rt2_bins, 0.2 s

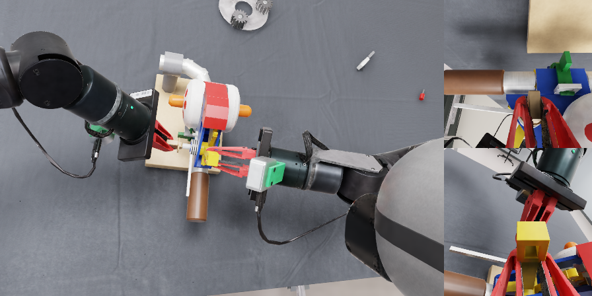R 306 74 205, 28 93 -24, 85 -13 51, 12. L 343 143 169, -9 -63 -77, 99 -16 1, 9. Camera 153 198 700, 31 -25 -92, -10 -97 24

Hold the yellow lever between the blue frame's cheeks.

0 128 128 128 128 128 128 255 127 124 128 128 128 128 255
